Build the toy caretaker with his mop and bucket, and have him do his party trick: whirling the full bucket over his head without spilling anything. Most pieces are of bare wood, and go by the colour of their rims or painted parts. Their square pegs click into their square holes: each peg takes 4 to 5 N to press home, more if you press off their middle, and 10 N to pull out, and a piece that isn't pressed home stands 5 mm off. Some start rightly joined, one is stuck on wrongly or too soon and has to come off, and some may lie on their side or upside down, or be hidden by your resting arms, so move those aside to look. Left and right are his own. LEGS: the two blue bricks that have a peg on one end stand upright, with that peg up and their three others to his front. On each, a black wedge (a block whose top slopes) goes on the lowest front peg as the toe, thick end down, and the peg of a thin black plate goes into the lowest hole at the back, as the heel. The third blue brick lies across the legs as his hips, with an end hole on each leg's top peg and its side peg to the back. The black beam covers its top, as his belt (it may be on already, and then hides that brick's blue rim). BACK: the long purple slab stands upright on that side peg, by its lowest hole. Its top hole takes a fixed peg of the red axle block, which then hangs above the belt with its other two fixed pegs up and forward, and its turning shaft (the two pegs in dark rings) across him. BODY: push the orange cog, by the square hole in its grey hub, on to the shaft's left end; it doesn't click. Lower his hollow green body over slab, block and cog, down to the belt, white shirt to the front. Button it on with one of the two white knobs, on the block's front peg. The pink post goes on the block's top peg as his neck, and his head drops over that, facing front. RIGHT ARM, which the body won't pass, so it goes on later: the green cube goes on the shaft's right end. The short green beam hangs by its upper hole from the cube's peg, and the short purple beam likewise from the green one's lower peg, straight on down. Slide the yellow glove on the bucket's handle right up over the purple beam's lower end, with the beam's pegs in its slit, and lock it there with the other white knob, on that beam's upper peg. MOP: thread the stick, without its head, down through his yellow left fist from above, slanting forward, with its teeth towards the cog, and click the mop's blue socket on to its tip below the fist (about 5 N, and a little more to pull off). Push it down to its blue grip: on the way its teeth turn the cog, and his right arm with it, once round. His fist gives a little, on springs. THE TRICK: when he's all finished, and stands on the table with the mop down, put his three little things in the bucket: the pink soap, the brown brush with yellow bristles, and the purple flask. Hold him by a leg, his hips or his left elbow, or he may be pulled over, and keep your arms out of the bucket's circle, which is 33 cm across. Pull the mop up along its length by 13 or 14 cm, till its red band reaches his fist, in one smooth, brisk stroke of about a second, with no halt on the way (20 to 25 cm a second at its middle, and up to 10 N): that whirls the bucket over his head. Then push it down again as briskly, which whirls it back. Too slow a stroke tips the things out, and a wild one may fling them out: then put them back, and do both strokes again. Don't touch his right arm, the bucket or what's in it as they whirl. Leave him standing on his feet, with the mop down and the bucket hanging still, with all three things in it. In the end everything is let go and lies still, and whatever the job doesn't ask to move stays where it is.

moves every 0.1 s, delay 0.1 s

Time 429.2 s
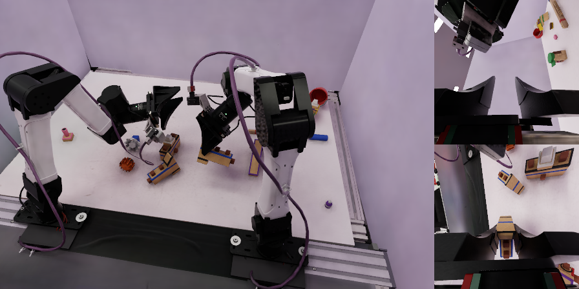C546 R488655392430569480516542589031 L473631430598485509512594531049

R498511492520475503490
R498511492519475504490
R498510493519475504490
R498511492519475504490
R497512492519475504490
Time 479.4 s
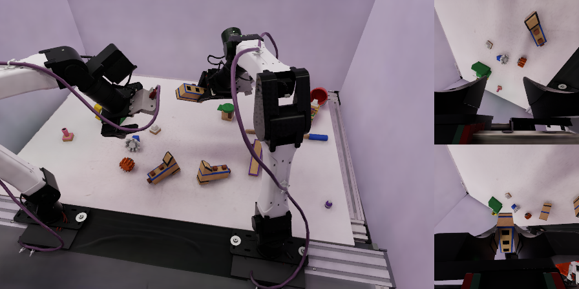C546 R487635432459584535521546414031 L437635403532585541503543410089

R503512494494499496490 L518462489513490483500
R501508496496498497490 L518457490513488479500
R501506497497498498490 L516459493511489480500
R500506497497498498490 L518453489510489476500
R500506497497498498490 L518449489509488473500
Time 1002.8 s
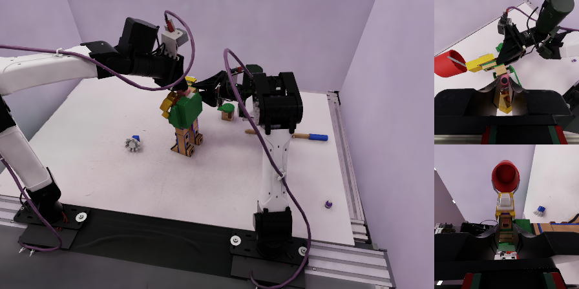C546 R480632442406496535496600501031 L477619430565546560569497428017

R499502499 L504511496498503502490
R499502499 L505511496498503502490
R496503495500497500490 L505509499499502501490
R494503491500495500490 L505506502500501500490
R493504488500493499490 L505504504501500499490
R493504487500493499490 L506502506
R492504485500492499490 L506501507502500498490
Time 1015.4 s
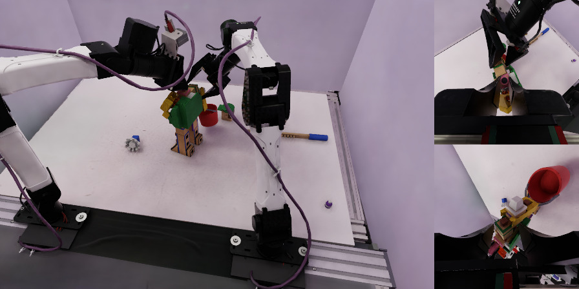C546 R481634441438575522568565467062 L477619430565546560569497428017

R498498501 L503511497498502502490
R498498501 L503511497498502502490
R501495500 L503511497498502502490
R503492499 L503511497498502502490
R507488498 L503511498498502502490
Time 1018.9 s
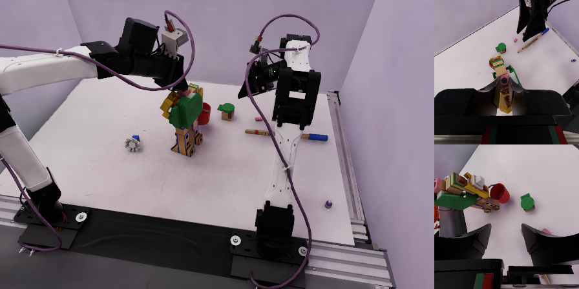C546 R522644451416548525547541578075 L477619430565546560569497428017

R512516520531489509500 L503511497498502502490
R510522523531490509500 L503511497498502502490
R508527524532491508500 L503511497498502502490
R500533523527493508500 L503511497498502502490
R495536522523495508500 L503511497498502502490
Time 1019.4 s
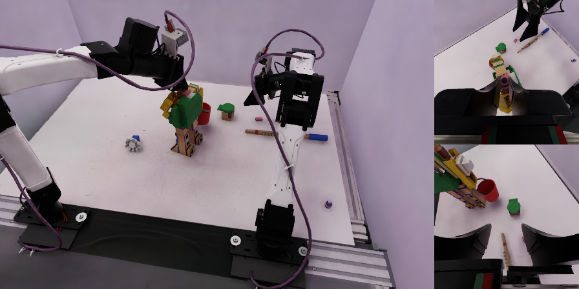C546 R526655457412539528536516592075 L477619430565546560569497428017

R492534523519496508500 L503511498498502502490
R491523519516497508500 L503511498498502502490
R489518515512497508500 L503511498498502502490
R484514509509497508500 L503511497498502502490
R482511506507497508500 L503511497498502502490
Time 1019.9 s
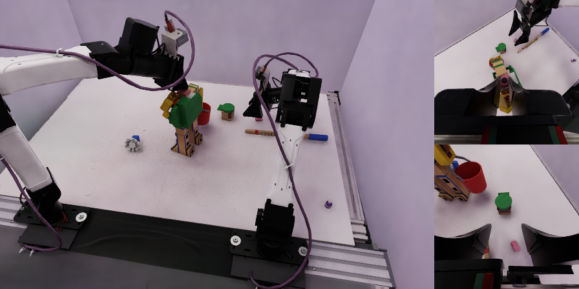C546 R526668463412535532534501594075 L477619430565546560569497428017

R482512503504497509500 L503511497498502502490
R484509501502498509500 L503511497498502502490
R487507501501498509500 L503511497498502502490
R488506499500498509500 L503511497498502502490
R488505498500498509500 L503511498498502502490
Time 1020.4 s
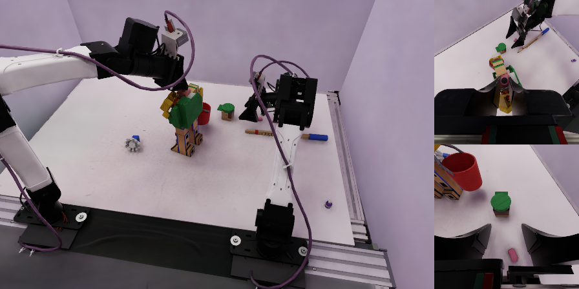C546 R523673465412534532534498594075 L477619430565546560569497428017

R487506497500498509500 L503511498498502502490
R487506495499498509500 L503511498498502502490
R488503495499498509500 L503511497498502502490
R489500495499497509500 L503511497498502502490
R491499495499497508500 L503511497498502502490
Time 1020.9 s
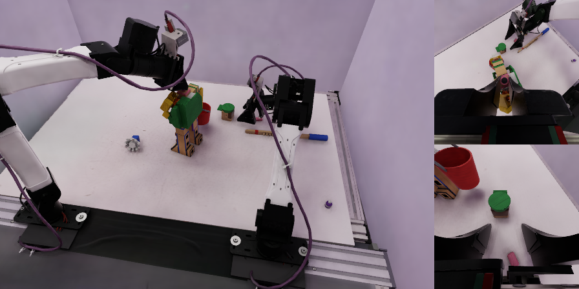C546 R522675466412533533534497594075 L477619430565546560569497428017

R491498494499497508500 L503511497498502502490
R491497494499497508500 L503511497498502502490
R491495494500497508500 L503511497498502502490
R491495494500497508500 L503511498498502502490
R491495494500497508500 L503511498498502502490
R491495494499497508500 L503511498498502502490
R491495494499497508500 L503511497498502502490
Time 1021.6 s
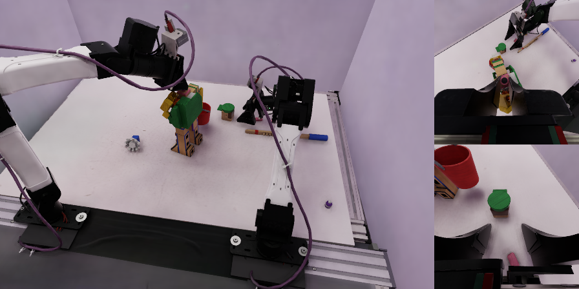C546 R522676466411532533534497594075 L477619430565546560569497428017

R492496494499497508500 L503511497498502502490
R493496494499498507500 L503511497498502502490
R493497495499498507500 L503511497498502502490
R493497495499498507500 L503511497498502502490
R493496495499498507500 L503511497498502502490
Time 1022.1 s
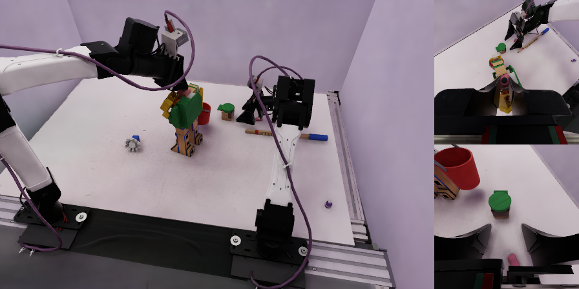C546 R521676466411531533534498594075 L477619430565546560569497428017

R493496495499498506500 L503511498498502502490
R493497494499498506500 L503511498498502502490
R494497494499498506500 L503511497498502502490
R494497494499498506500 L503511497498502502490
R494495495499498506500 L503511497498502502490
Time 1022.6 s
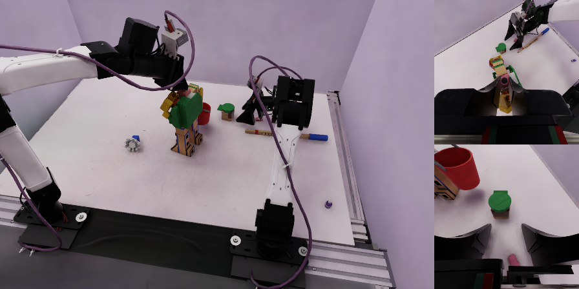C546 R521676466411531533534498594075 L477619430565546560569497428017

R494495495499498506500 L503511497498502502490
R494496495499498506500 L503511497498502502490
R494495495499498506500 L503511497498502502490
R494495495499498506500 L503511498498502502490
R494495495499498506500 L503511498498502502490
R494495495499498506500 L503511498498502502490
R487491493501500504500 L503508498
R482489493502502501500 L502506498499501501490
R482487494503503499500 L502505498
R485475507507502498500 L502504498
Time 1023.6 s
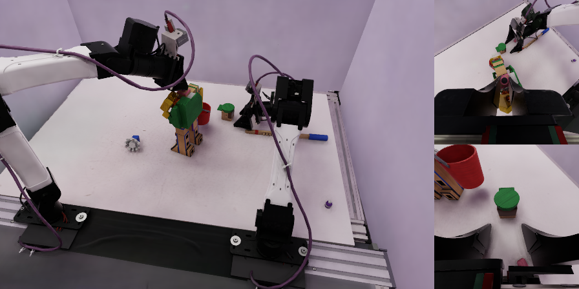C546 R516679461409529531534503594075 L477619430565546560569497428017

R490478514507503497500 L502503499
R495484515506503497500 L501502499
R497488512505503497500 L502501498499501500490
R496490510504503497500 L502501498
R495491509504503497500 L502500498500500500490
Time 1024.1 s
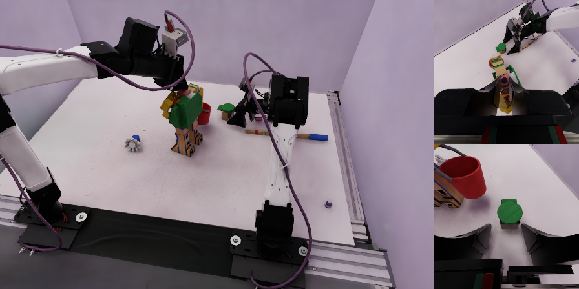C546 R512677464410528532534500594075 L477619430565546560569497428017

R495493509503503497500 L502499498
R497492509503503497500 L501499498
R500491508503503497500
R502491507503503497500
R504492506503503497500
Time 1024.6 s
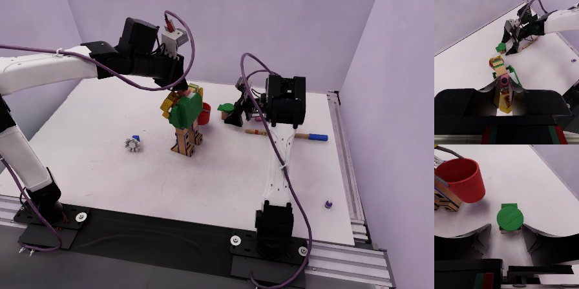C546 R509677464410528533534499594075 L477619430565546560569497428017

R504492506503502497500
R503492505503502497500
R503492505503502497500
R503492505503502497500
R503492505503502497500
R503492505503502497500
R503492505503502498500
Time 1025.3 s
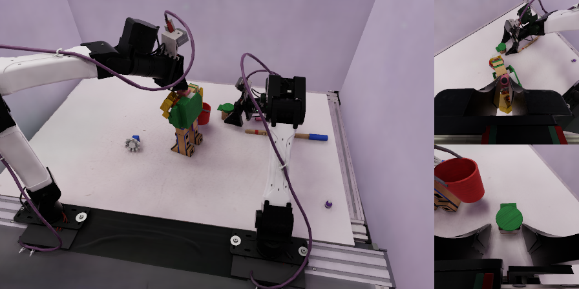C546 R510677465410529534535499594075 L477619430565546560569497428017

R502491504503501498500
R501490503503501499500
R501490502
R501490502
R501491501
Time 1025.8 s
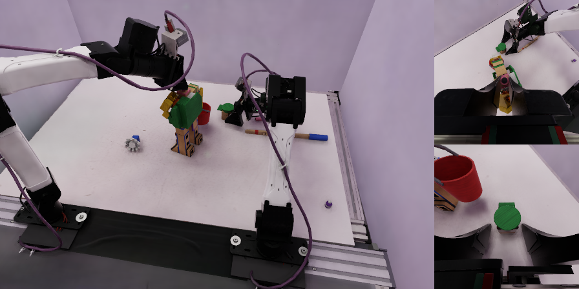C546 R510677466411530535536498593075 L477619430565546560569497428017

R501492501
R500492501
R500492501
R500492501
R500492501
R500492501
R500493501
R500494500
R500497500
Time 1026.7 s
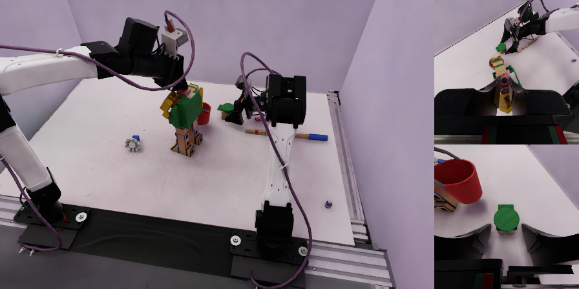C546 R510675466411529535536496593075 L477619430565546560569497428017

hold
hold
hold
R500499500500500500460 L501497499
R500499500500500500460 L501494499
R500499500500500500469 L501494500500500500540
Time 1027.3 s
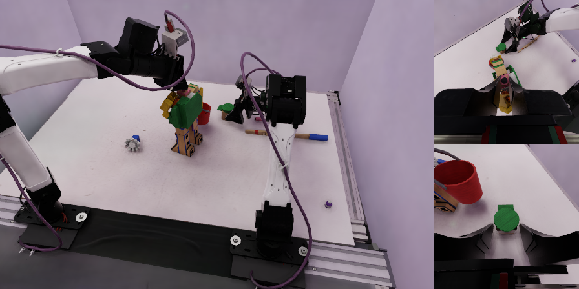C546 R510675466411529536536496593046 L477619430565546560569497428017

R500499500500500500488 L501494499500500500540
R500499499500500500487 L502492500501500499534
R500499499500499500487 L502490502
L502490503
L502490503
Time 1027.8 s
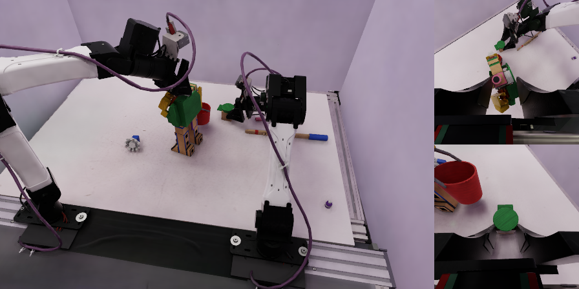C546 R510675466411529536536496593046 L477620429565549559568497427056

L502490503
L502490503
L502490503
L500488500
L497486498
R500489501 L493484495
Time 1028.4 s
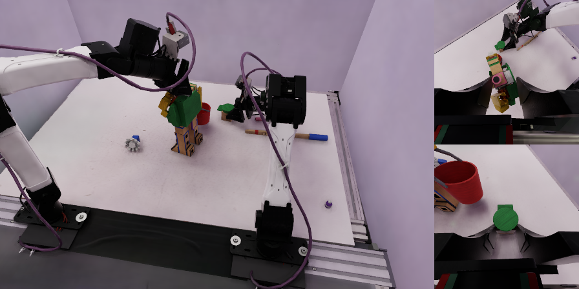C546 R510675466411530535536496593046 L477620429565549559568497427056

R500479501 L489481491
R500464501 L483479486502499498506
R500450503 L480476482503498496506
R501449504504500500490 L483471485505498494500
R500447503504500500490 L484472481507497492500
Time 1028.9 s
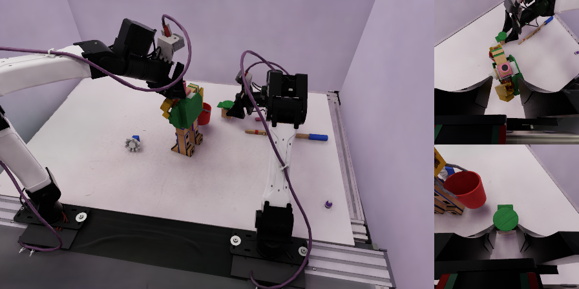C546 R510666465411530535536498593046 L470621424561554558570498428061

R500451500 L487473478509497490500
R499453498 L488475475511496488500
R498451497 L490479477512494487500
R497448495 L494478483514492485500
R496447494 L499477488515491482500
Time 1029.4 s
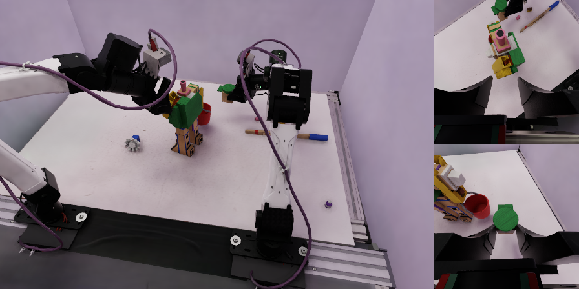C546 R510649465411530535536497593046 L461627412557556560571503430061

R494447492500501501490 L503477492516490480500
R492449491 L506477495517489479500
R491451489 L508476497517489478500
R490452489 L509477499517489477500
R489453487498502501490 L510478501516488476500
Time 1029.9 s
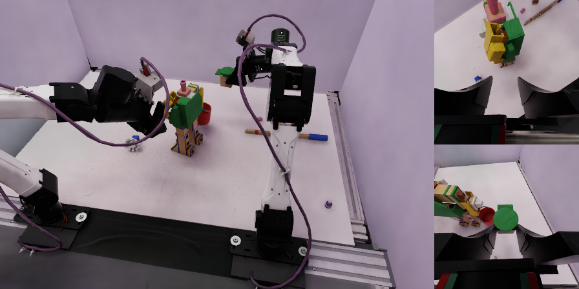C546 R508630462411529535535495594046 L458637404553549569575510435061

R489455486497503501490 L511478502516488475500
R486456484497503501490 L513479502515488475500
R484456483497503501490 L514480503515489474500
R483458483498503501490 L514480504514489474500
R481461480498504501490 L515484505513489475500
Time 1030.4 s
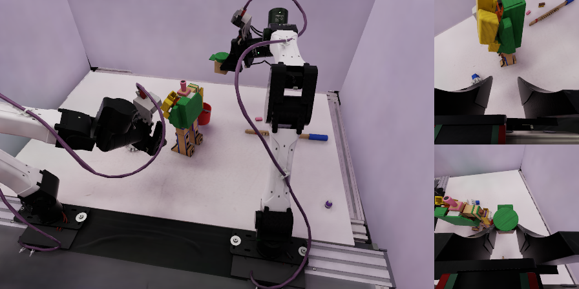C546 R503615456411529535535497594046 L457645402550539577580513441061

R480464479498504501490 L517487506513489475500
R479467479498505501490 L517487506512489475500
R476476477496505501490 L518488508512489475500
R474486477495505501490 L519487510512489475500
R474491480495506501490 L520486510512490474500
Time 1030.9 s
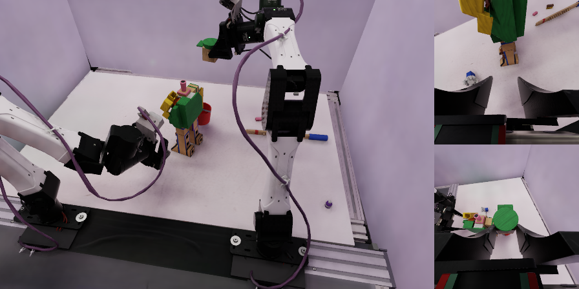C546 R492599443411528535536498593046 L458657402544527586586516451061

R473497481497506501490 L520484512511491475500
R473499483498506501490 L520479513510493475500
R475502486499506501490 L520474514509494475500
R481501495500506501490 L518471512508495477500
R486505501501507501490 L516471512507496479500
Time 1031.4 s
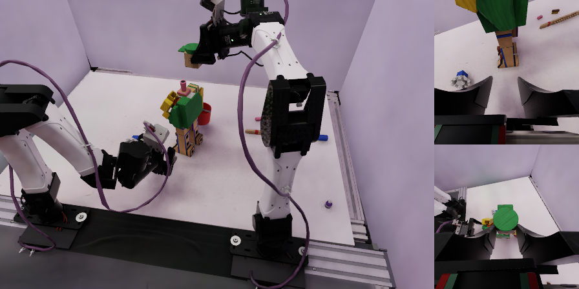C546 R481597430411530534536503593046 L462665404541518590589514457061

R489509505501507501490 L514470513506496481500
R490513506501506501490 L513471515505496482500
R491510506502505501490 L513471515505497483500
R493505509503505502490 L514470513505498483500
R495504509503505502490 L515468509505499483500
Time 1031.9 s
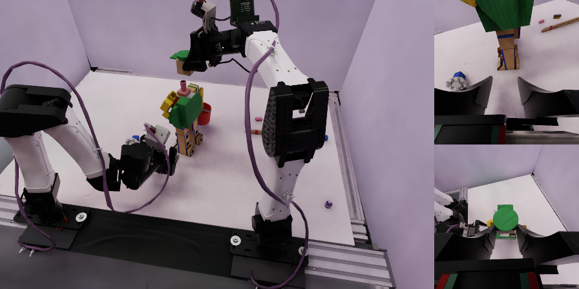C546 R477601427412531536539504592046 L461667407538515591591512460061

R495505510503504502490 L516467507504499483500
R495507509503504501490 L516467505504500484500
R495508509503503501490 L515468505504500484500
R495507509503503501490 L515468505504500484500
R497504510503503502490 L515468505504500484500
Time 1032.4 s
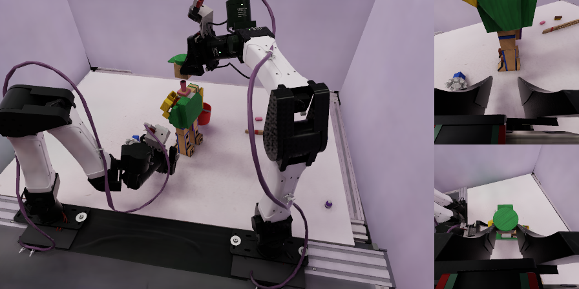C546 R475603426412531536539504592046 L462666408538514591591511460061

R498501511503504502490 L515469505504500485500
R499500512503504502490 L515469505504500485500
R499500512503503501490 L514471505503500486500
R499501511503503501490 L514472505503499486500
R499501511503503501490 L514473505503499487500
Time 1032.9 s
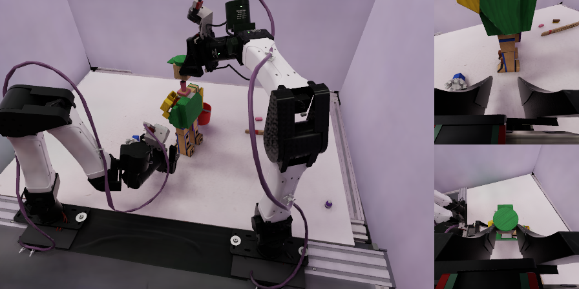C546 R475603426412531537540504592046 L462665408539513591591510460061

R499501511503503501490 L513473504503500487500
R499501511503503501490 L512474504503500487500
R499501511503503501490 L511475504503500487500
R499501511503503501490 L512474504503500487500
R499501510502502501490 L511475504503500487500
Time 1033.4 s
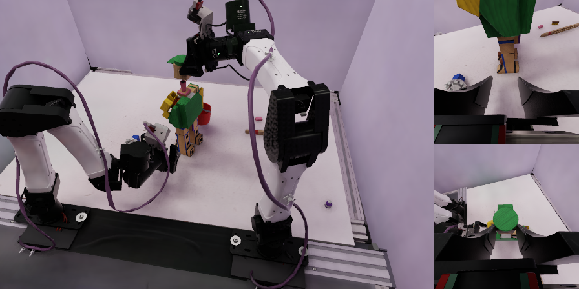C546 R475603427413530538541503591046 L463664408539512591591510460061

R499500508 L511475504503499488500
R499500506 L511475504503499488500
R499501505 L511476504502500488500
R499501505 L511476504502500488500
R499502504 L511476504502499488500
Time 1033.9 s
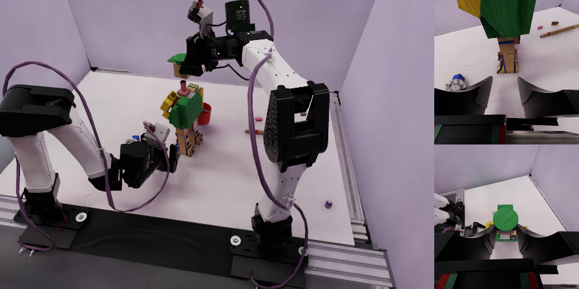C546 R475603428413529539542502591046 L463664408539512591591509460061

R499502504 L511476504503500488500
R499502504 L511476504503500488500
R499502504 L511476504503500488500
R499502504 L511476504502500488500
R499502504 L511476504502500488500
R499503503 L511477503502500488500
R499503503 L511477503502500489500
R499504503 L511477502502500489500
R499504503 L511477502502500489500
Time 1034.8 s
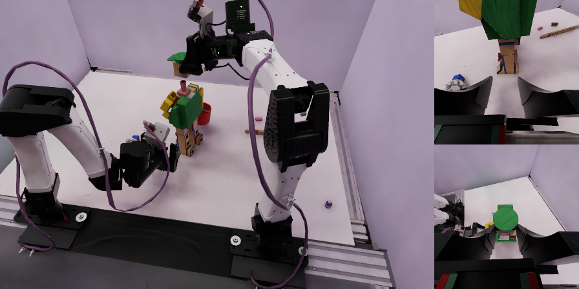C546 R475602428413529540542501591046 L463664408539512591591509460062

R499504503 L510478502502500489500
R499504502 L509478502502500489500
R499504502 L509478502502500489500
R499504502 L512477507503499488500
R500504502 L515475512504499487500
R500504503 L517474514505499487500
R500504502 L516477514505500488500
R499504502 L515478512504501489500
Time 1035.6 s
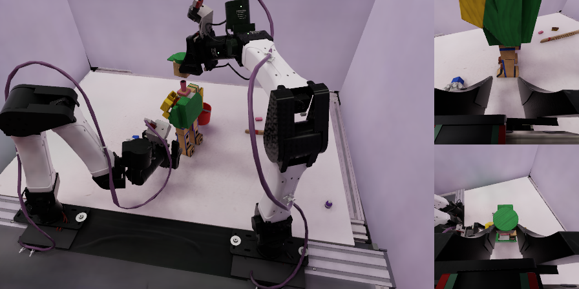C546 R475602428413529540542501591046 L464663412537509592592507462062

R500504502 L514478511503501489500
R500504502 L514478511503501489500
R500504502 L515479511503501490500
R500504502 L514481508503501490500
R500504502 L512481506503501491500
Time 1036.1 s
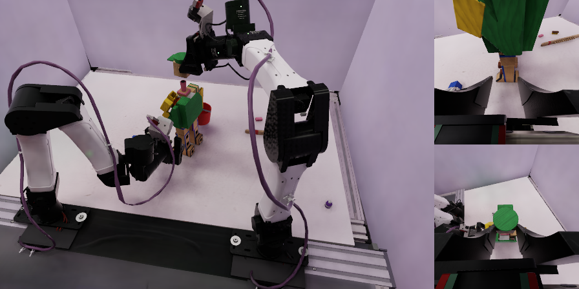C546 R475602428413529540542501591046 L466662415537508593592506462062

R500504502 L511480504503501491500
R500503502 L510480503503501490500
R500502501 L510480503503501490500
L509480503503501490500
L509480503503501491500
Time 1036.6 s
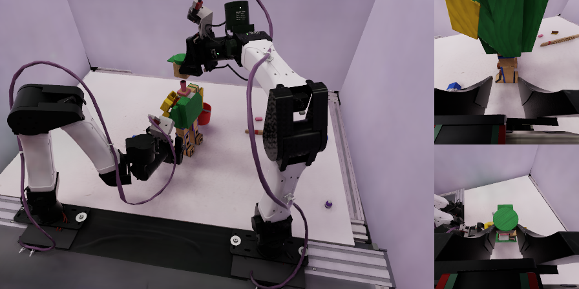C546 R475604428413529539542502591046 L467662415538508592592506462062

L509480503503500491500
L508480503503500491500
L508480503503500490500
L509480503502500490500
L509480503502500490500
L508481503502500491500
L508481503503500491500
L508481503503500491500
L508481503503500491500
L508481503502500491500
L508481503502500491500
L508481503502500491500
L508481503503500491500
L508481503503500491500
L507482503502500491500
L506484502502500492500
L506484502502500492500
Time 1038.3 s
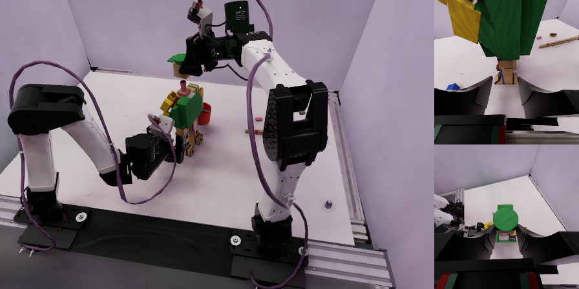C546 R475604428413529539542502591046 L467661415538507592592505462062

L506484502502500493500
L506485502502500493500
L508482506502500491500
L510481508503499490500
L512480510503499489500
L511481508503499489500
L510485508503500491500
L509486508502500492500
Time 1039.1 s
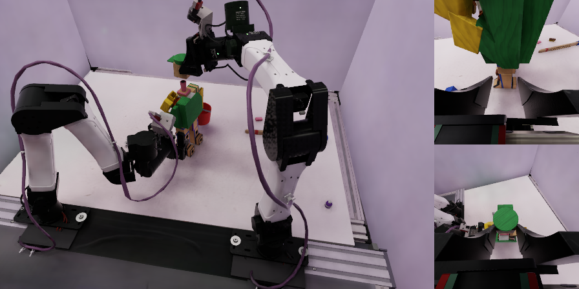C546 R475604428413529539542502591046 L469659418537505593593502463062

L509488510502500493500
L509488509502501494500
L508489506502501495500
L507490503502501495500
L507489501502501495500
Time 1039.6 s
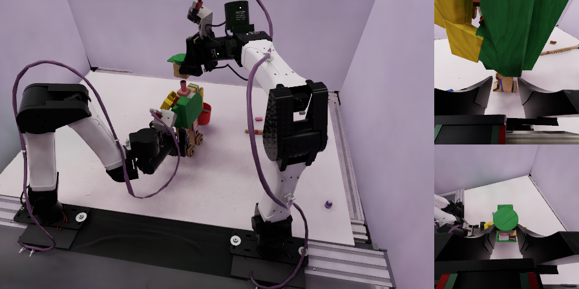C546 R475604428413529539542502591046 L470659420536504593593501464062

L507489501502501495500
L507489501502501495500
L506489501502501495500
L506489501502501495500
L506489501502501495500
L506489501502501495500
L506489501502501495500
L505490501502501495500
L504492501501501496500
L502495500
L501498500
